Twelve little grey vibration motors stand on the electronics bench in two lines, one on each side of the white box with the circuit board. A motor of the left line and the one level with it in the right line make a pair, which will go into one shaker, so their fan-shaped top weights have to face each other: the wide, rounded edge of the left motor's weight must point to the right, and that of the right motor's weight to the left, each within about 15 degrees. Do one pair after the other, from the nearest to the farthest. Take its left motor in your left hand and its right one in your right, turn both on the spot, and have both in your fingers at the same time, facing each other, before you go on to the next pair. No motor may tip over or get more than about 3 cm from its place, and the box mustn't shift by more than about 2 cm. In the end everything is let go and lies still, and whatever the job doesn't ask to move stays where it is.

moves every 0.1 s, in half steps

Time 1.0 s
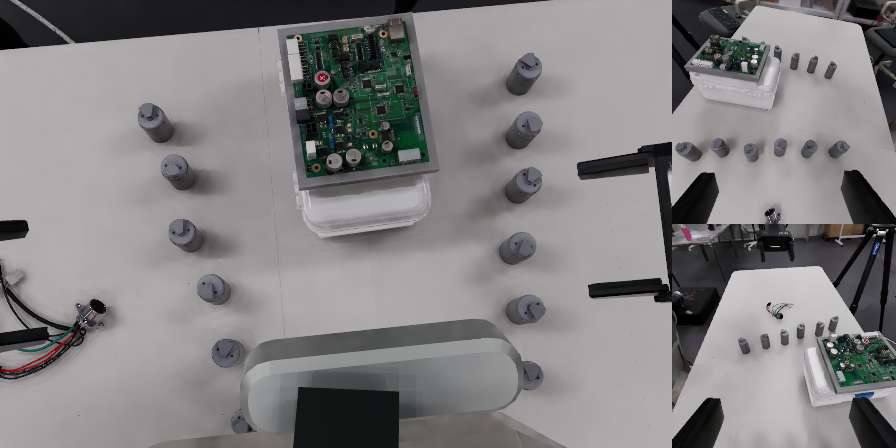C579 R552649278411545497498503600088e621609217 L433663269581556519529490405088e396628195

R496510502494506503466 L506508497503512506466
R490522501485514507466 L515518491507524513467
R490522501485514507479 L515516491505522513479e472470515
R492522501485514505500 L515516491505522513495e466460517
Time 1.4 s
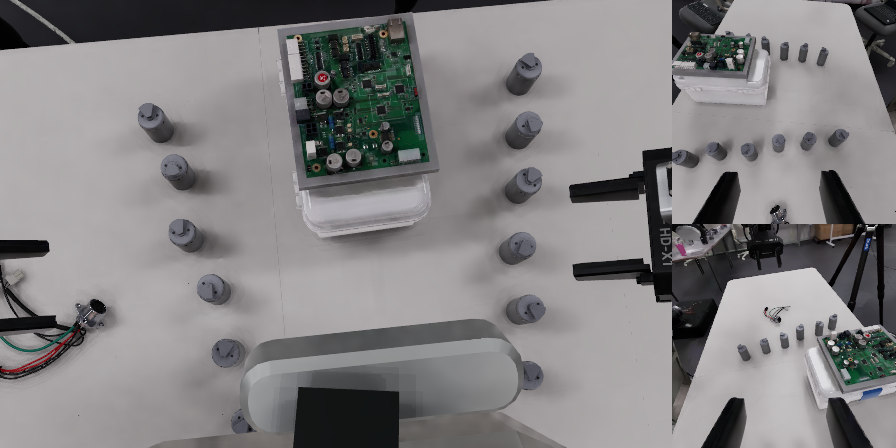C579 R551652278409542501506511599055e620611216 L436665268578561511517495402055e393625197

R492524503484516504500 L515520487505526515500
R492522501485514505500 L513518491505522511500
R492524501487514505500 L513516491507524511500e478472524
R490526503485516505500 L515520489507528513500e471462529
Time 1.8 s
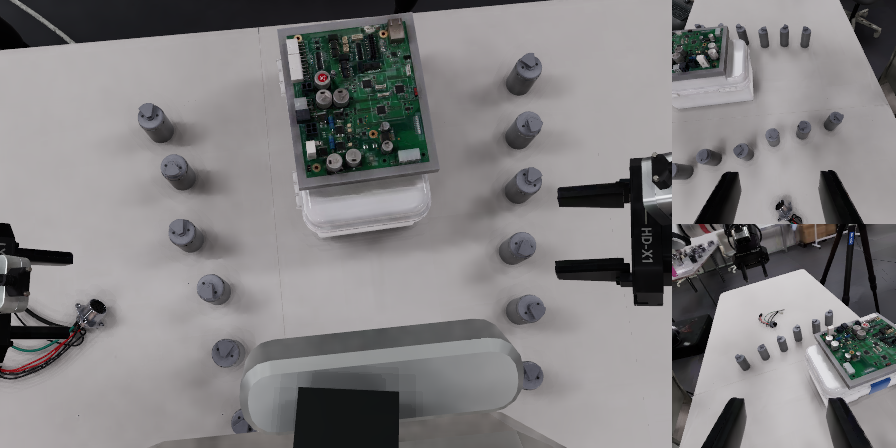C579 R549657278408539506515521596055e618613215 L438669266574568500500501400055e389621202

R492524501486514503500e499502494 L515516489505524511500
R492524501486514503500 L515516491507524509500
R492526501484516502500 L515518491509528511500e483476533
R494520501488514501500 L511514491505522509500e479464532
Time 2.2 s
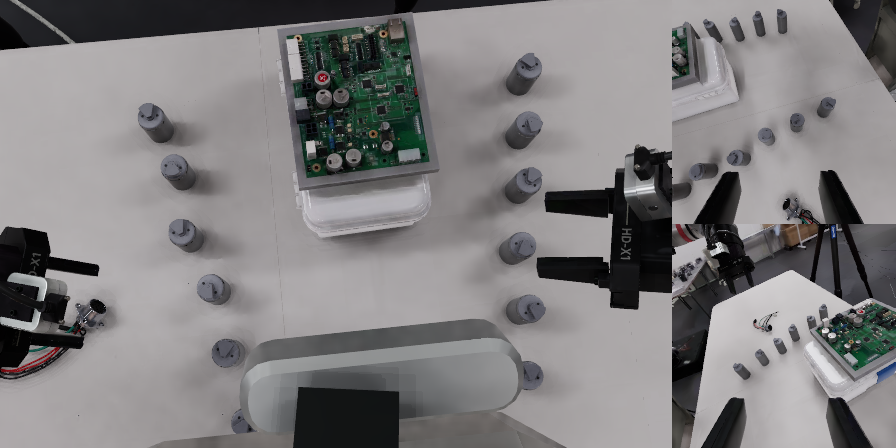C579 R547662279408538512525531592055e618615213 L441673264568573491482505402055e386617207

R494522499490514501500 L511514491505522509500
R492526501486516503500 L515518489507528509500
R492520499488512503500 L513514491505524507500e491480531
R494520501488512501500 L513514491505522507500e489476533
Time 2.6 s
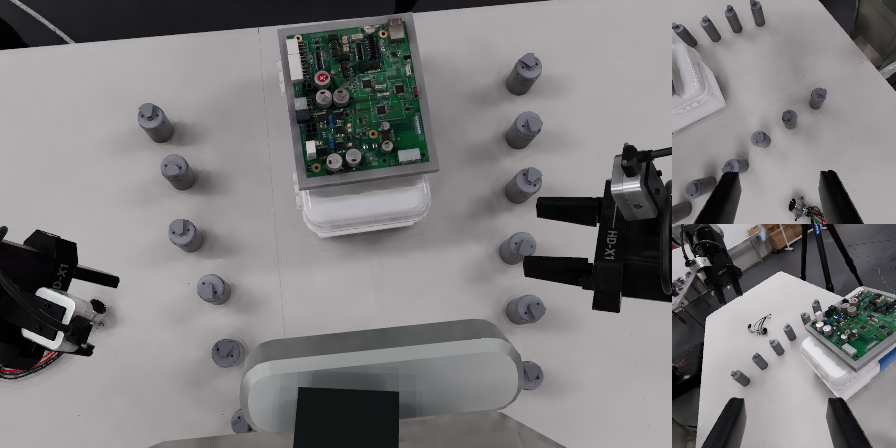C579 R546666279409538517533539586055e617616211 L444676262562577484466507406055e384613213

R492526501486516501500 L513518489509528509500
R492522497490512501500 L513514493508524505500
R494522497488512499500 L513514491506524505500e499490530
R494526501484516498500 L515518489509528507500e499488536
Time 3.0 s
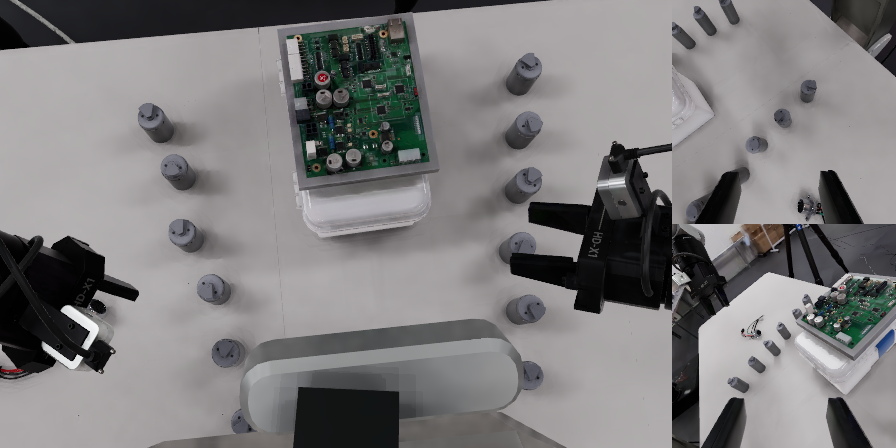C579 R544671279412541523542547578055e616617210 L446680260555581477449511415055e384612219

R494520499488512499500 L511514491507524507500
R494520497490514499500 L513514493508524505500
R494526497486516499500 L515518489510530505500
R494520495490512499500 L513512491506522505500e501490528
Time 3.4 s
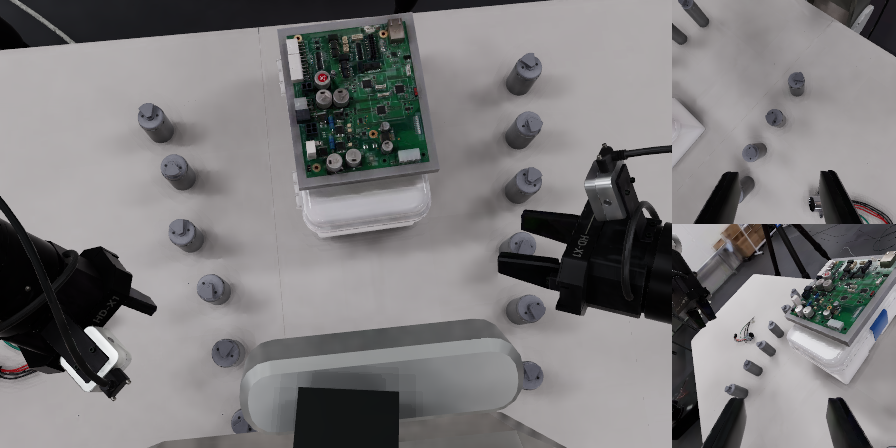C579 R543675279415544528550553569055e616617209 L449683258547584473434513426054e385613224

R496518498490512499500 L511512491506522505500e501486532
R494524497484516498500 L511516491510530505500
R496520498488510497500 L511512493506522503500
R498520496490510497500 L513510491506524503500
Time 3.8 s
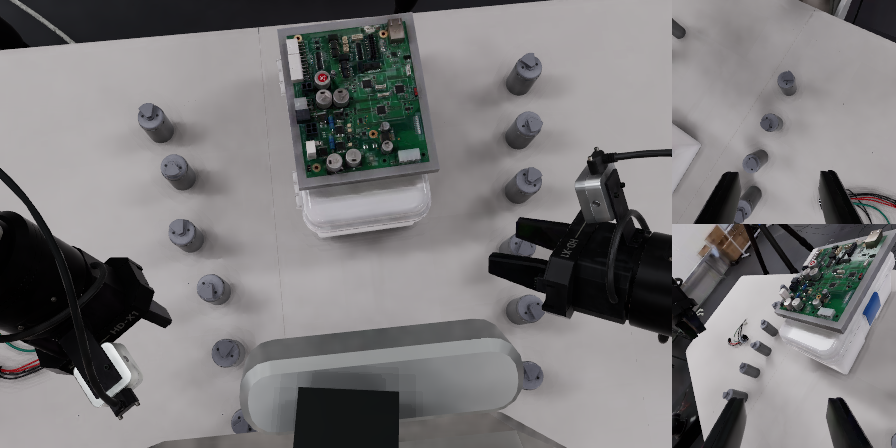C579 R543679279418547532556558559055e616616209 L451686257539587470422514439054e386613229

R498524498486514495500 L513516489510532505500e509500531
R496518496490510497500 L513512491506524503500e505490531
R496518496490510497500 L509512493506524503500
R498524496486516495500 L511516491510530503500
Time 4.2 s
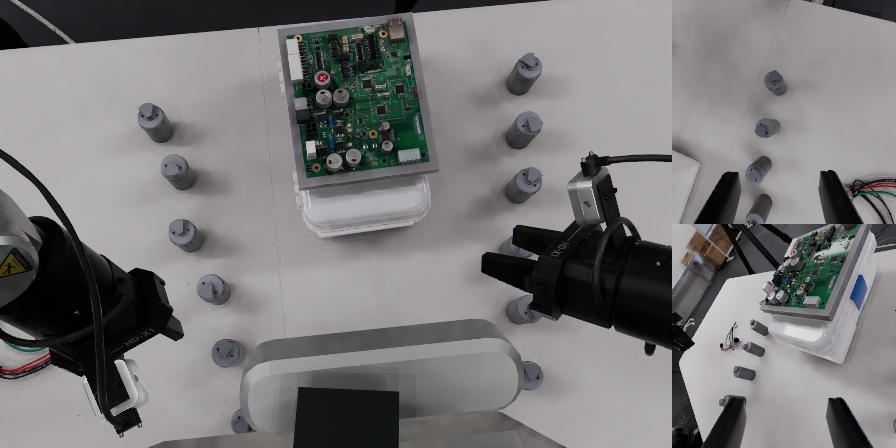C579 R542684278423553535563561548055e617615210 L453689255531589467411515456054e387613234

R499518494490510495500 L513512491508524501500
R499518494490508495500 L513512489506524501500e508496525
R501524494486514495500 L513516487508532501500e513496533
R501526490485514493500 L515518487510538501500
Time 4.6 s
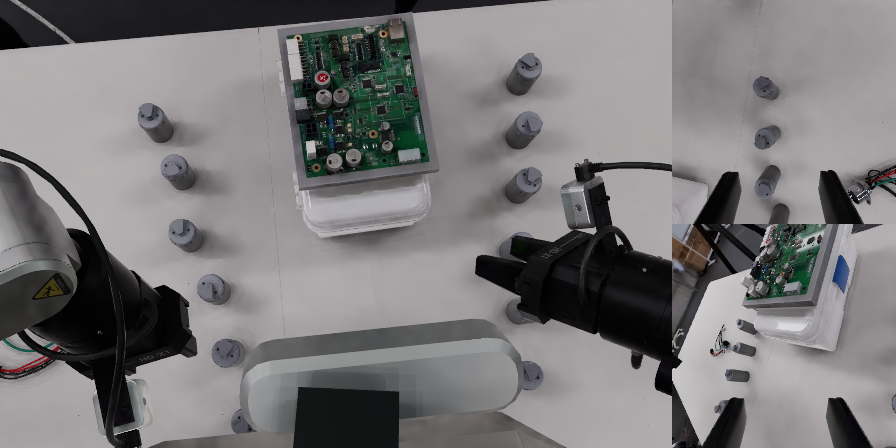C579 R543689277428559537570562536055e619612215 L455692253523591467404516476054e390614239

R501526488485514491500 L517518488510538501500
R503526488487512491500 L517516486510538501500
R504524484487512491500e507454611 L515516485510538501500e519502532
R505524484485512491500 L515516485510538499500e519496536
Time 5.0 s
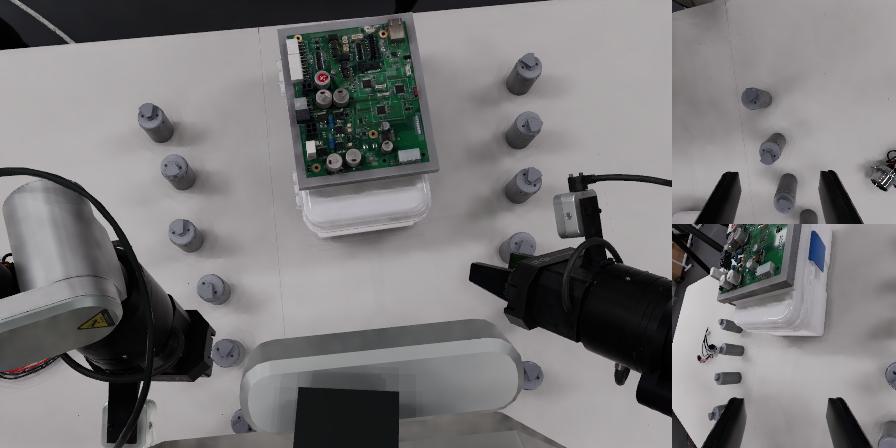C579 R543694275436567538576561521055e622604232 L459696250514594469401516504054e394617243

R509526485483512488500 L515516489510538499500
R507524485485512489500 L517516488508538499500
R506522482487512489500 L515516485508538499500
R508522481485510491500 L515516485508538499500e521500530
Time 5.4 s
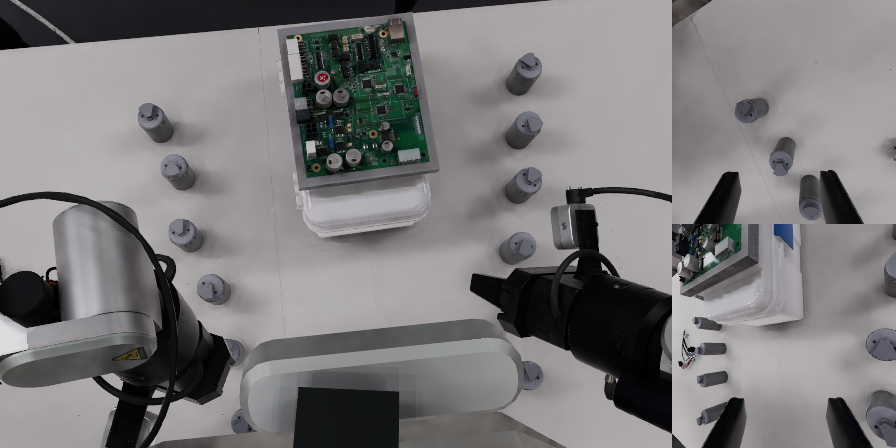C579 R545699271445576535582556507055e620602242 L462699247507596472406516532054e398619248

R508520483485510491500 L515516485508538499500e523496534
R506518482487510489500 L513514487510540497500
R504518478487510489500 L513514485508540497500
R506518478487508489500 L513514485508538497500
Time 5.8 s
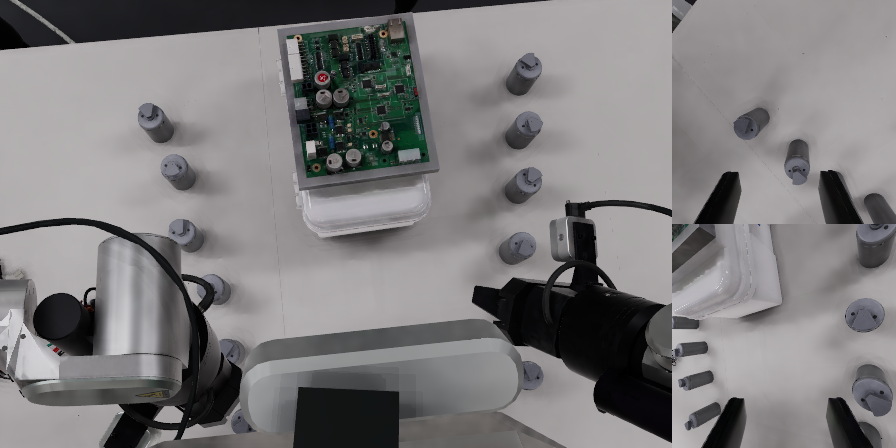C579 R547703267454583531587549496055e619603246 L464702244501597477419515557054e402620253

R508518479487508489500 L513514487508538497500e527498529
R508516479487508489500 L511514485506538497500e529494533
R508516477487508489500 L513514489508540497500
R508514477487506489500 L513514487508538497500
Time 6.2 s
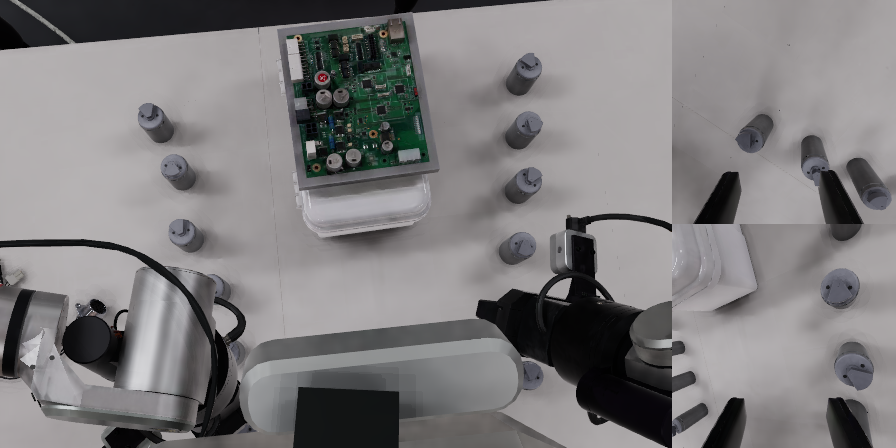C579 R549707263463590525590541486055e617605249 L467705242498598483439512578054e407620257

R508514477487506487500 L511512485506538497500
R510514477487506487500 L511512487506538497500e528502521
R510512477487506487500 L511512487506538497500e528502521
R505506486493502491500 L507506493504524498500
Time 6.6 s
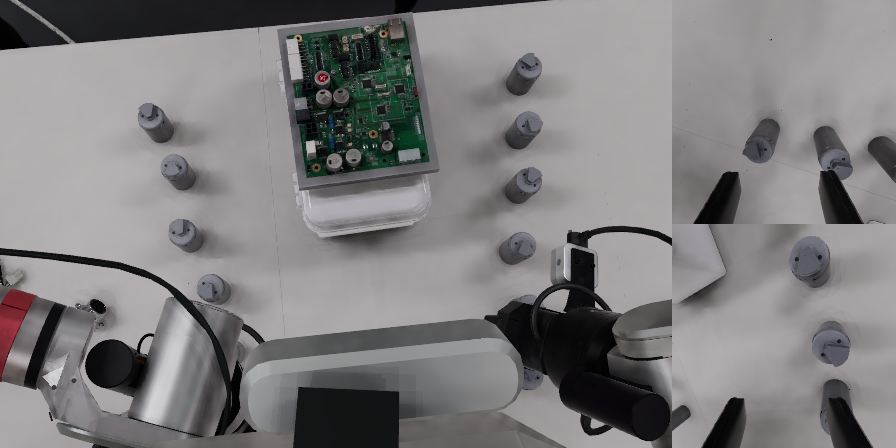C579 R551709258473595518593531479055e615606252 L469708239496599488460510591054e412622260

R503506486495502493500 L507506493504520498500
R508508483491502491500 L507510493506528497500
R505506484493502491500 L507508491504524498500
R505504488495502491500 L505506492502518498500
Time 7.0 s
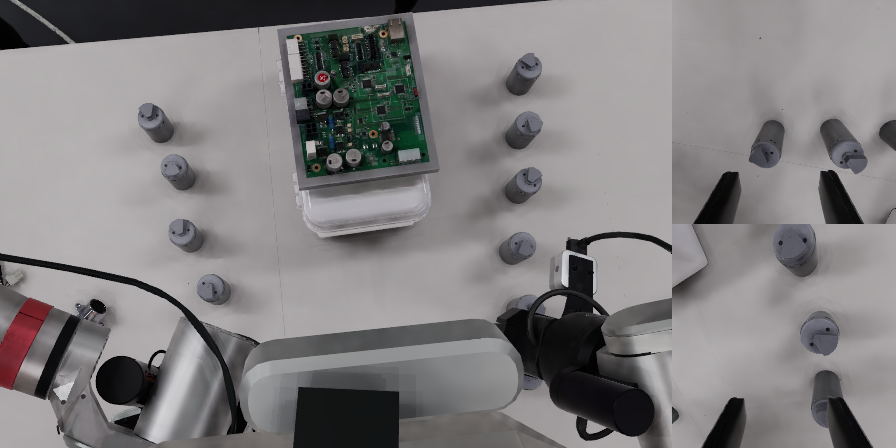C579 R552711256478596515594525477055e614608253 L470709238496599491474508596054e414623261

R508506483493502491500 L504504496502518498500
R507506485493500491500 L504504496502516498500
R507504487493500491500 L506504497502514498500e501512490
R505504488493502491500 L504506496502512498500e497514488
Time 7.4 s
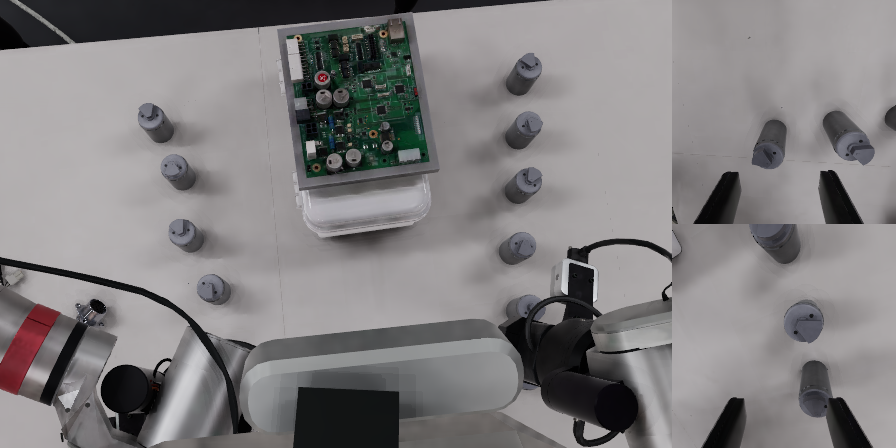C579 R554712252485599509595517474055e613609255 L471710237497600493487507599054e416624261

R503504490495502493500 L502504496502508498500
R505502492496500496500 L502504496502514498500
R507502493497500494500 L505506492502518498500
R507504493497500494500 L507506495502518498500
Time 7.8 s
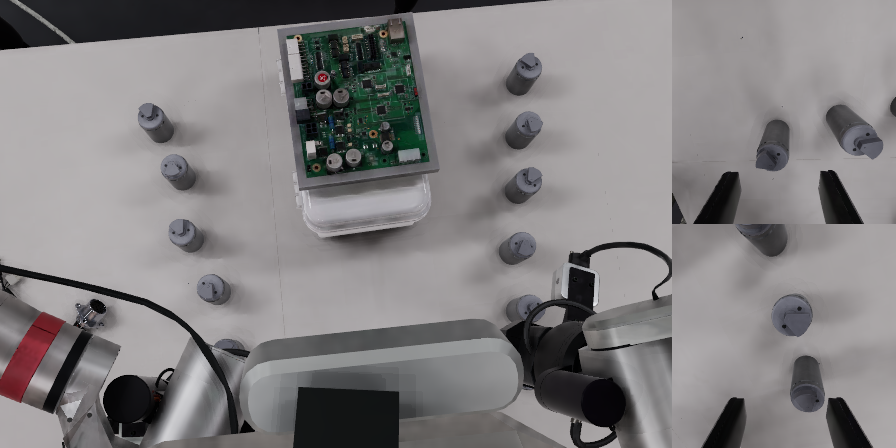C579 R556712251489599507595512472055e612610256 L471711236497600494495505600054e416625260

R503502492496500496500 L506506497502516498500e501512490
R505502494496500496500 L504504498504512498500e495514485
R503502494498498496500 L503504494502510498500
R505502494498498496500e501508494 L502502496502512498500
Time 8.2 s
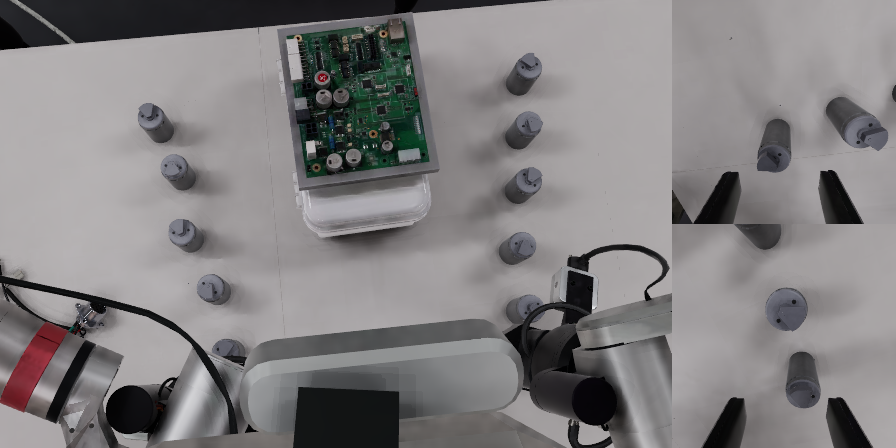C579 R556713249492600504596508473055e611611257 L472712235498600497506503600054e416627259

R505502494496500496500 L505502494502512498500
R505502494 L506502497502512498500
R502502496498500496500 L504502496500510498500e495512485
R504502498 L504502498500508498500e492512483
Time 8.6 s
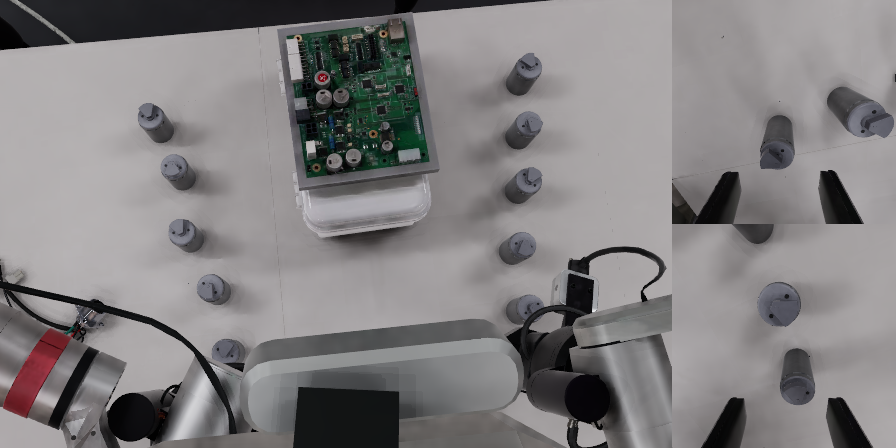C579 R557713248495600503596506472055e611612256 L473713234499600498514502599054e417628258

R502502496498500496500 L500504498502508500500
R504502496496500496500 L502504498502510500500
R504502496496500496500 L502504496502510500500
R506502497498500496500 L502504498502510498500e497508488
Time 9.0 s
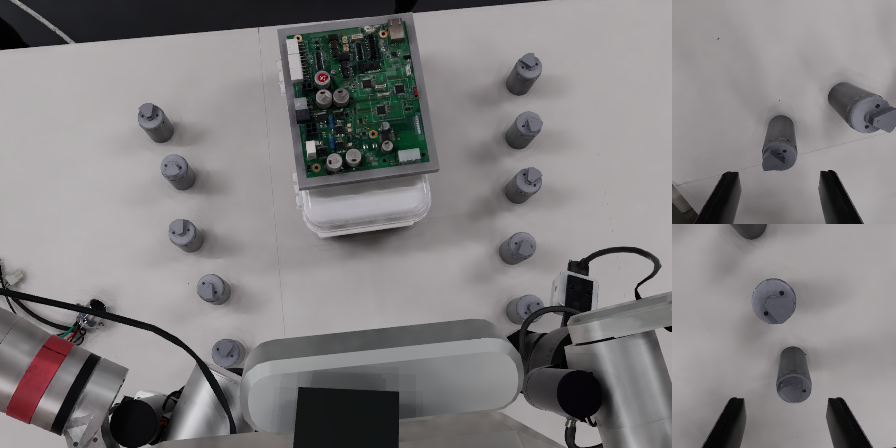C579 R557713248497600501596503472055e610613257 L474713234499600499521501598054e417629257

R505502494498498496500 L502504498502512498500e493510485
R505502494498500496500 L502504496502508500500
L502502500
hold
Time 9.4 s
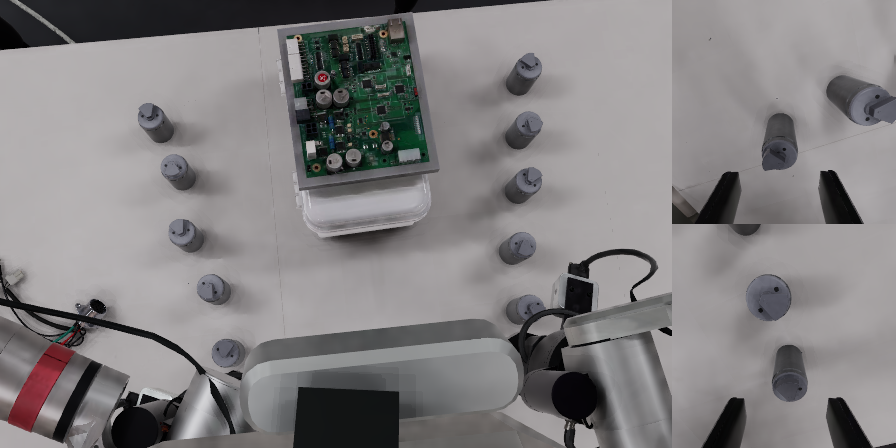C579 R558713247499600500596501472055e610613257 L474714233500600500525500597054e416631255

hold
hold
R502510498 L496510500
R504520496 L492518499
R502520496 L492518497
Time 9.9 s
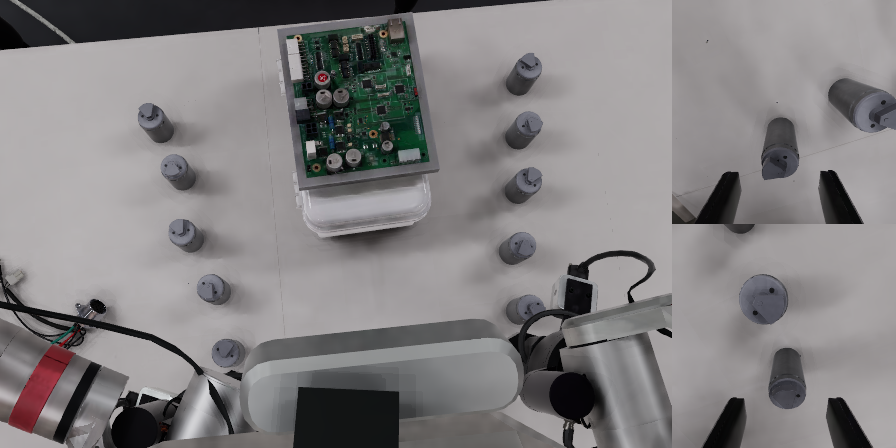C579 R559716247500600500596500472055e609614257 L473716233500600500526500597054e416631254

R500518496 L496518500e488510479
R498516498 L498518500e488514475
R500516498 L498516500
R500514500 L498514502
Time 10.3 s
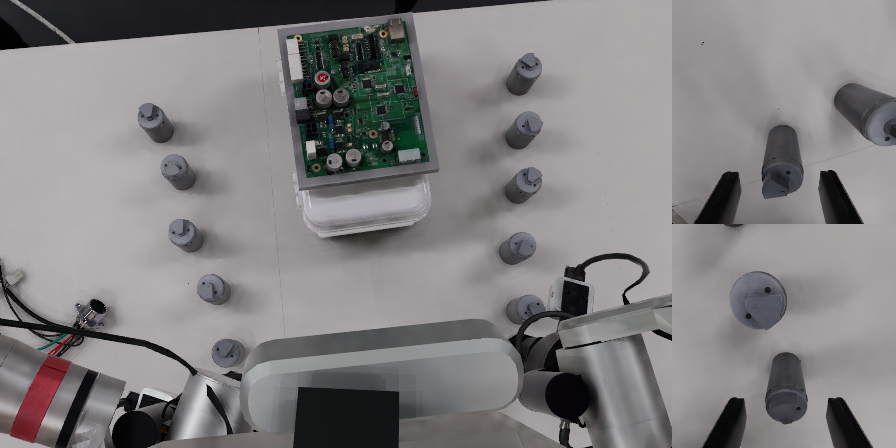C579 R559719247500600500596500472055e608616256 L473719233499600500526500597054e415633251

R500514498 L500512502
R498512498 L502512500
R498510498 L502510498e494510481
R498510500 L502510498e492510479
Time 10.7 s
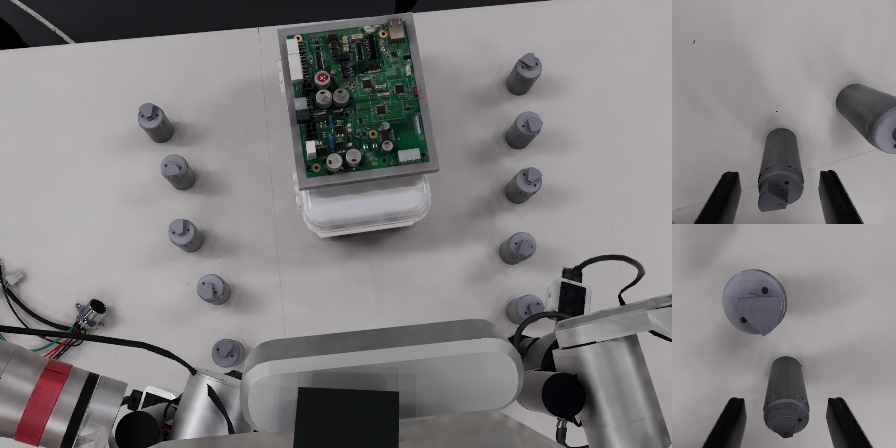C579 R559721247500600500596500472055e607618256 L473722233500600500526500597054e415634249

R500510498 L498508500
R500508498 L500508502
R498506498 L502508502
R498506498 L502506500
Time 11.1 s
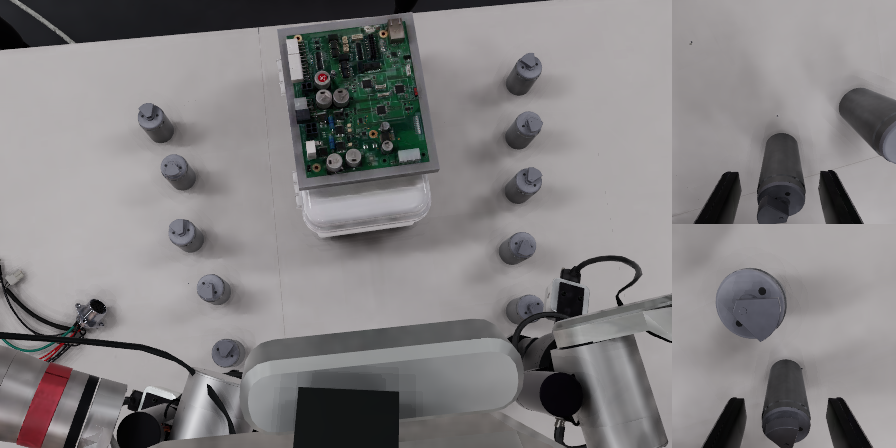C579 R559723247500600500596500472055e607619256 L473723233499600500525500597054e415635248

R498506498 L502504500
R500506500 L502506500
R498506500 L502506498e495506485
R500506498 L500506498e493506485
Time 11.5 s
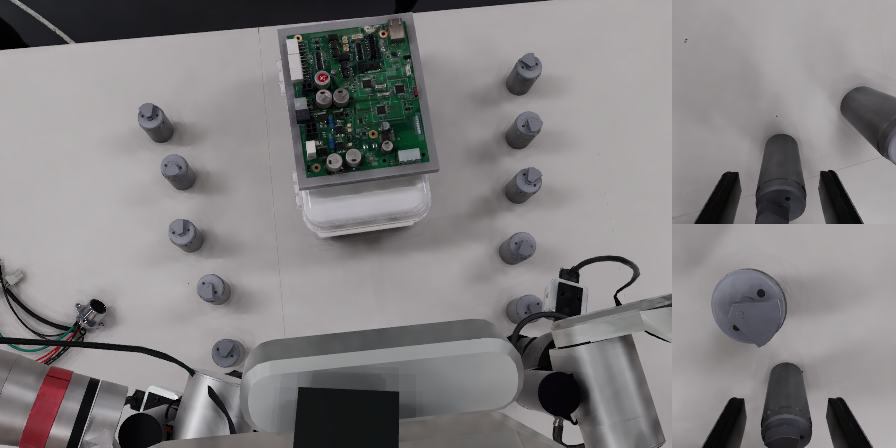C579 R559724247500600500596500472055e607619256 L473724233500600500526500597054e415636247

R498506498 L500506500
R500506498 L498506504
R498506498 L502506502
R500506498 L502506500
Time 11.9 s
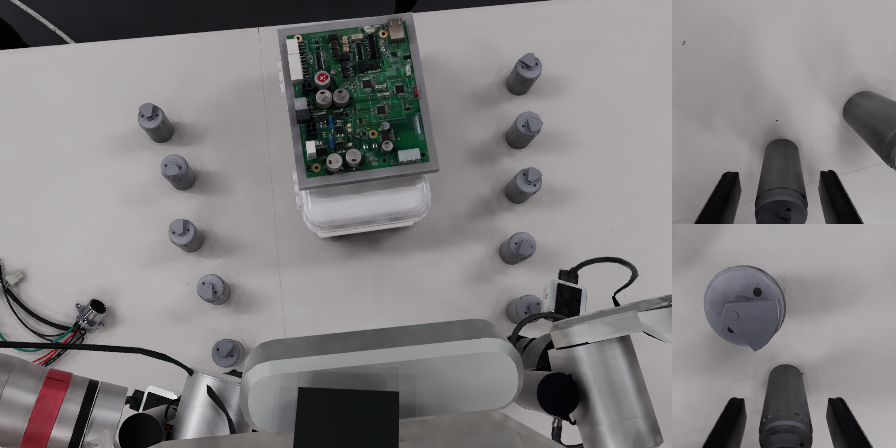C579 R559725247500600500596500472055e606620256 L473726233499600500525500597054e415636246

R498506498 L502504500
R498504498
hold
hold
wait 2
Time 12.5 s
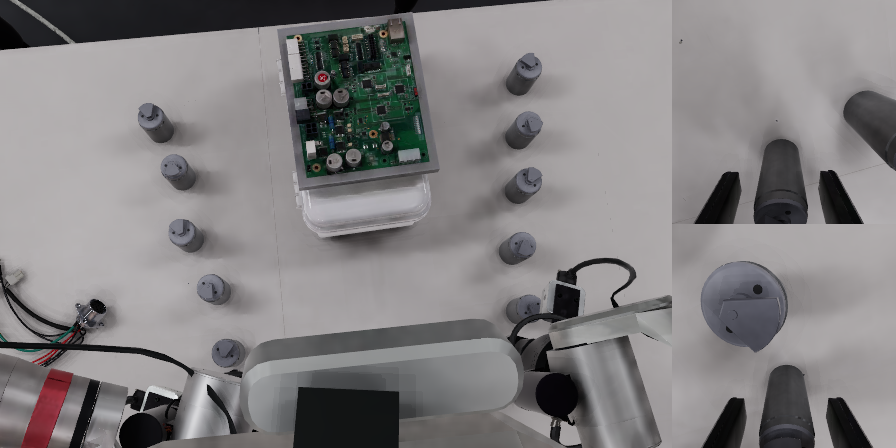C579 R559726246500600500596500472055e606620256 L473726233500600500525500597054e415637246

R500500500500498500469 L502502500500500498470
R500500500500498500469 L500502500500500498470
R500500502500500500481 L498500500500500500481
R500500502500500500491 L498500500500500502491
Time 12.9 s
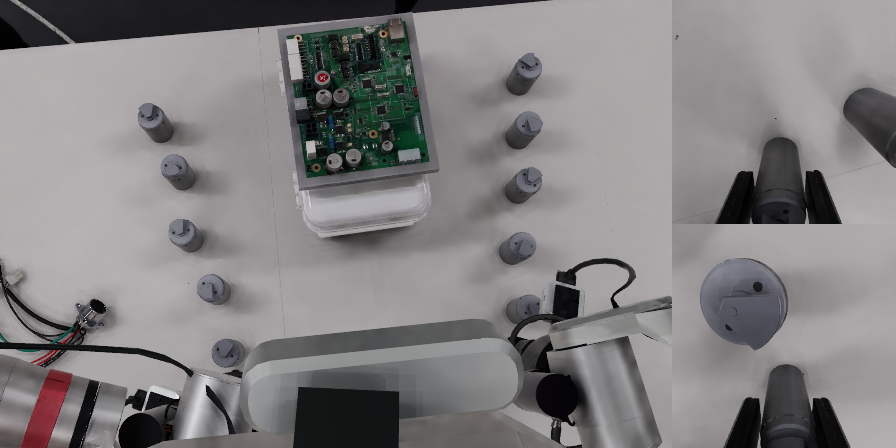C579 R559726246500600500596500472034e606620256 L473726234500600500526500597034e415637246

R500500502500500500490 L498500500500500502491
R500500502500500500490 L500500498500500500491
R500496502500484500490 L500496498498484500490
R500494502500466500490 L500494498498466500490
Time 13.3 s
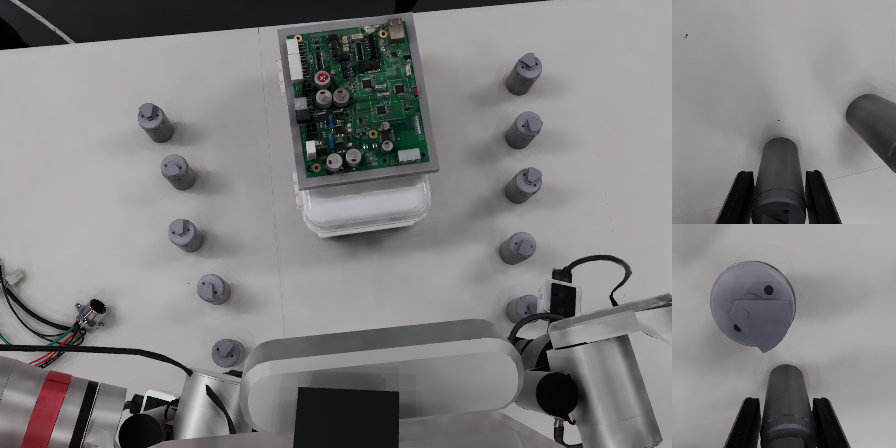C579 R559726247500600500598500481034e605620257 L473726233500600500518501598034e414637244

R498494498500444500490 L500494500500434500490
R498496498500428500490 L502496502502406500490
R496496498500422500490e498500504 L502496500500396500490
R498496500500422500490e505500494 L502496498500398498490
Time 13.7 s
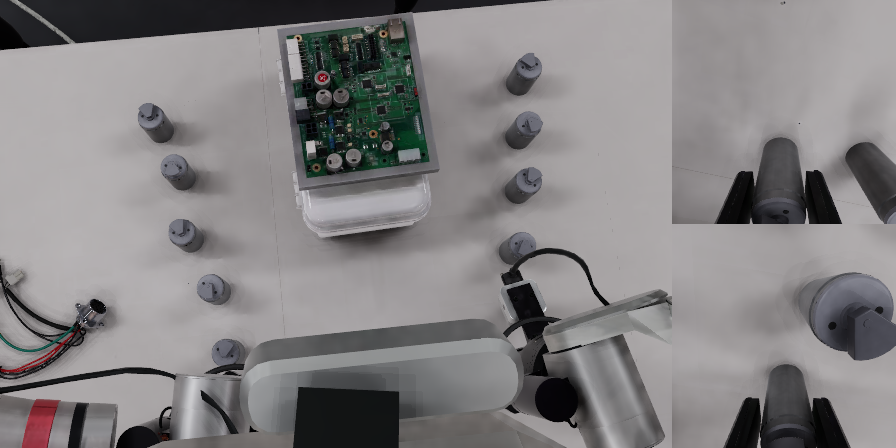C579 R558725247500600500596500527034e604619260 L473725233500600500461500592034e412640235

R502498496498426500490 L500498500500398500490e494512453
R502498500500424500490 L500500498500396500490e500512460
R498500500500424500490e495500506 L502500502502398500490
R498500500500422500490e500502498 L502500498500398500490
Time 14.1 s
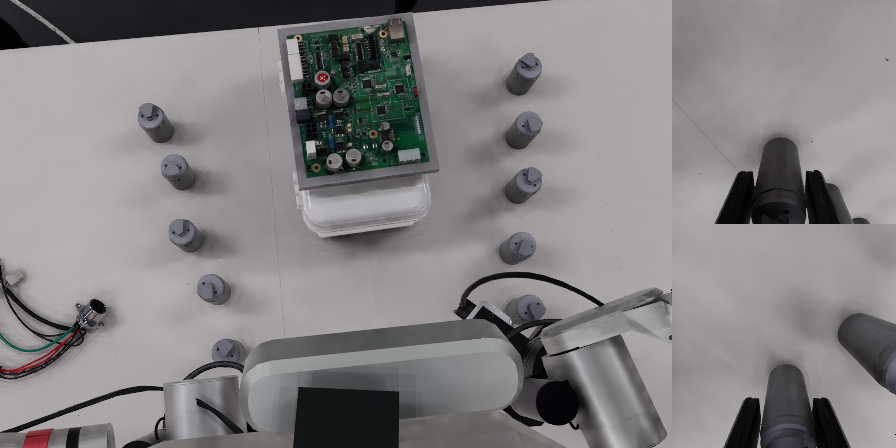C579 R558725247500600500560500580034e602619262 L473725233500600500405500530034e412643223

R502500496500426500490 L502502500500398500490
R502502498500424500490 L502502500500396500490e510510459
R498502500500438500490 L500502498500424500490e505504484
R500504502500456500490e505506488 L502504502500454500490
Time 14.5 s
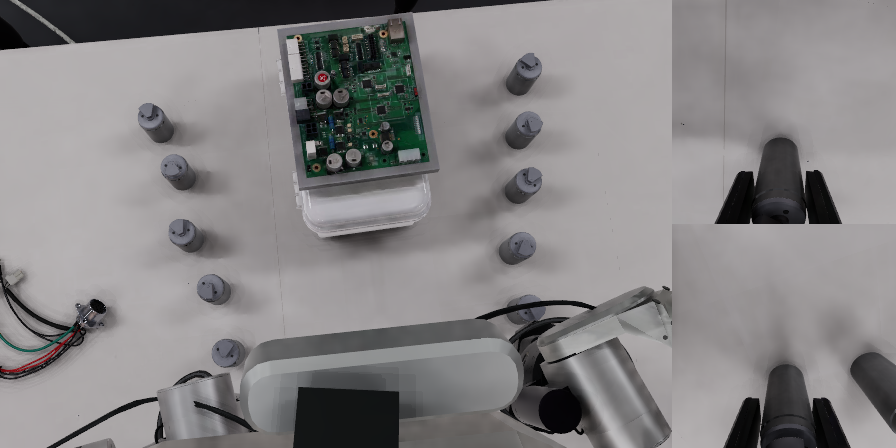C579 R558725246500600500515500599034e600618265 L473726233500600500405500469034e413645216

R500502500500478500490e514508477 L502502502500476500490
R504500498 L502500502500492500490
Le497498508
Le497498510
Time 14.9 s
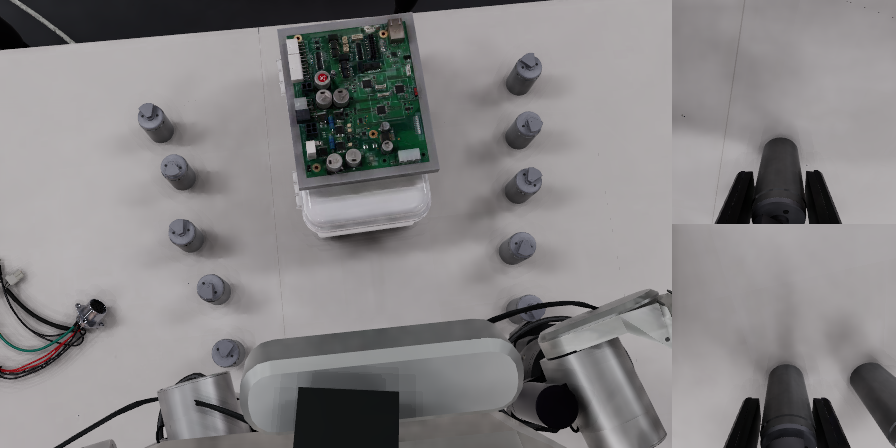C579 R558726246500600500510500600034e602619263 L473726233500600500407500462034e414646215

hold
hold
hold
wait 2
R500498498500500500521 L500498500500500500521
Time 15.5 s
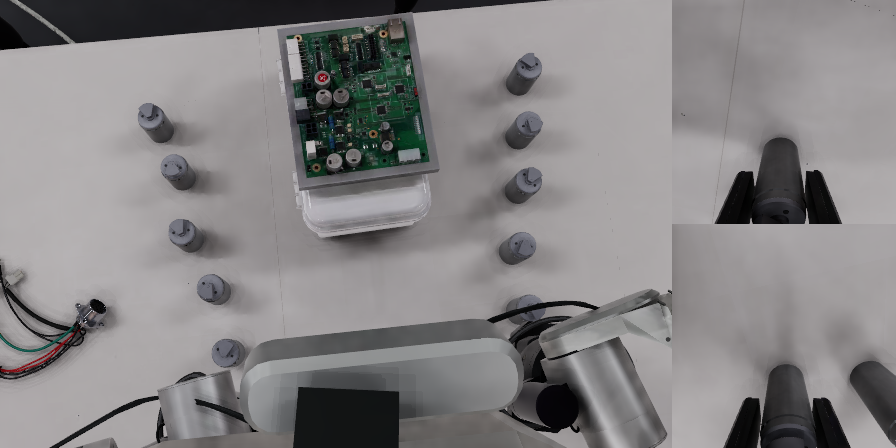C579 R558725246500600500510500600036e602619262 L473726233500600500407500462037e413645216

R500498498500500500521 L500496500500500500521
R500488500500500500515 L500486500500500500515
R502476502e524492476 L500476500e484488539
R500472504e529492471 L500470502e483486549
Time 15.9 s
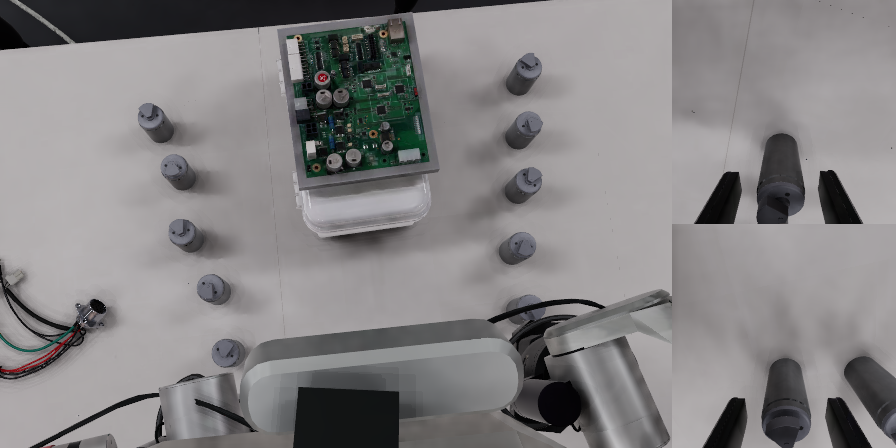C579 R558722247500600501509499600054e604618261 L473722233500600499408500461054e412644219

R500472498 L497470506
R498478500 L500476502
R501480506 L497480506e489488535
R501476514e513486493 L495478514e487482547
